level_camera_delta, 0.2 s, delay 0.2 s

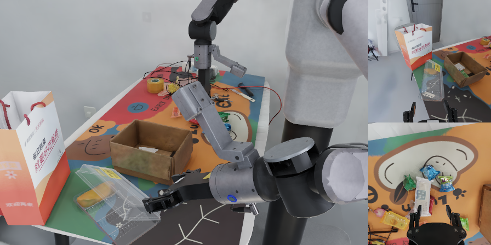R 67 482 948, 2 100 -8, -44 -7 -90, 60. L -36 377 409, -65 56 51, 63 4 77, 70. Camera 570, 0 50 87, 100 0 0

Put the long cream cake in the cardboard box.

R522516517497504495501
